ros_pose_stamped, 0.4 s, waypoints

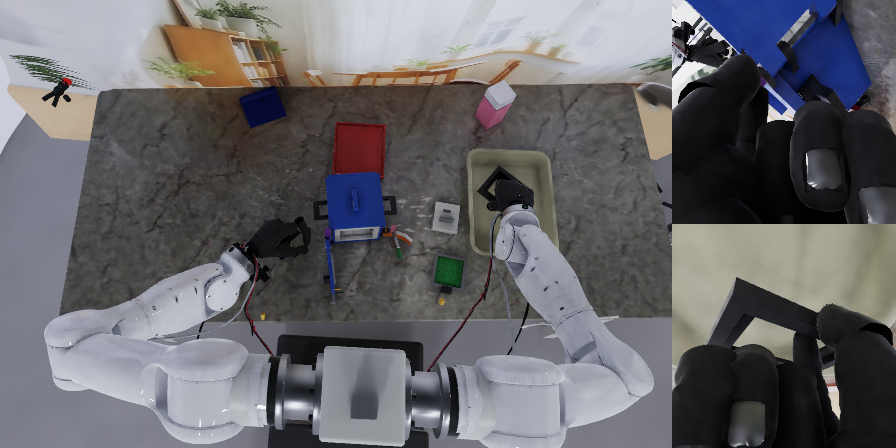R 509 -351 64, 32 44 -84, -77 63 3, 9, tips -2 -135 206, 2 -143 192, -25 -123 111, 3 -113 108, 6 -116 93. L 342 116 140, -17 -98 -12, 99 -17 -2, 0, tips 32 150 187, 32 149 173, -4 137 98, 19 125 96, 23 129 78. Camera -14 32 1277, 34 2 -94, 4 -100 0
right_pose: {position: {x: 0.5091, y: -0.3507, z: 0.0638}, orientation: {x: -0.407, y: 0.868, z: 0.135, w: 0.249}}
right_gripper: {position: 0.0090}
right_thumb: {thumb_x: -0.0021, thumb_y: -0.1348, thumb_z: 0.2065}
right_index: {index_x: 0.0023, index_y: -0.1435, index_z: 0.1921}
right_middle: {middle_x: -0.0249, middle_y: -0.1230, middle_z: 0.1114}
right_ring: {ring_x: 0.0031, ring_y: -0.1133, ring_z: 0.1076}
right_little: {little_x: 0.0057, little_y: -0.1165, little_z: 0.0929}
left_pose: {position: {x: 0.3420, y: 0.1158, z: 0.1405}, orientation: {x: 0.568, y: 0.487, z: -0.512, w: 0.423}}
left_gripper: {position: 0.0000}
left_thumb: {thumb_x: 0.0320, thumb_y: 0.1501, thumb_z: 0.1868}
left_index: {index_x: 0.0318, index_y: 0.1494, index_z: 0.1735}
left_middle: {middle_x: -0.0040, middle_y: 0.1369, middle_z: 0.0980}
left_ring: {ring_x: 0.0192, ring_y: 0.1251, ring_z: 0.0964}
left_little: {little_x: 0.0228, little_y: 0.1289, little_z: 0.0783}

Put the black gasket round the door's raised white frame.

right_pose: {position: {x: 0.4279, y: -0.2678, z: 0.1247}, orientation: {x: -0.412, y: 0.784, z: 0.345, w: 0.311}}
right_gripper: {position: 0.0000}
right_thumb: {thumb_x: -0.0021, thumb_y: -0.1347, thumb_z: 0.2065}
left_pose: {position: {x: 0.3103, y: 0.0816, z: 0.0916}, orientation: {x: 0.445, y: 0.541, z: -0.504, w: 0.505}}
left_middle: {middle_x: -0.0042, middle_y: 0.1370, middle_z: 0.0979}
left_little: {little_x: 0.0229, little_y: 0.1289, little_z: 0.0784}
